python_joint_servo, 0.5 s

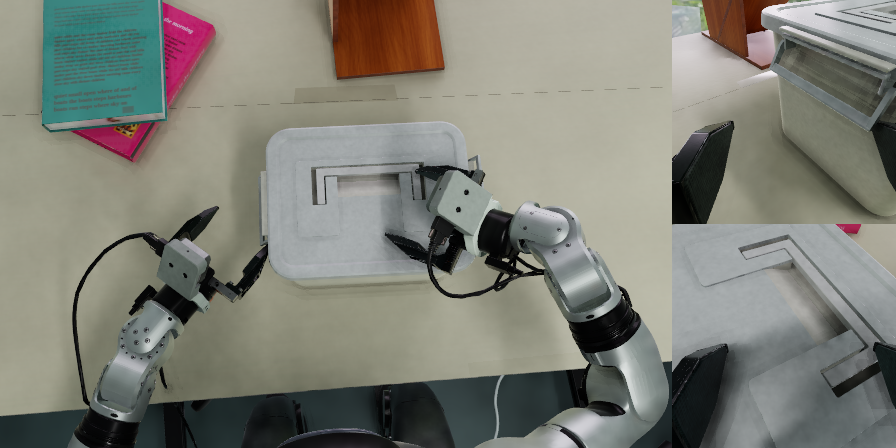R joints -41 -62 8 -15 47 45 42, 315 -92 159, 46 75 -46, 87 -48 9, 82. L joints -7 48 -7 -28 -45 17 -14, 306 118 108, 77 -62 -15, -62 -78 3, 79. Camera 78 7 918, 28 -1 -96, -5 -100 0
right.servo_j([-0.717, -1.081, 0.137, -0.258, 0.819, 0.785, 0.734])
right.gripper.move(0.082)
left.servo_j([-0.125, 0.832, -0.115, -0.493, -0.783, 0.305, -0.250])
left.gripper.move(0.079)

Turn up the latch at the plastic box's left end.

right.servo_j([-0.723, -1.085, 0.145, -0.258, 0.822, 0.809, 0.725])
left.servo_j([-0.121, 0.905, -0.007, -0.505, -0.883, 0.344, -0.258])
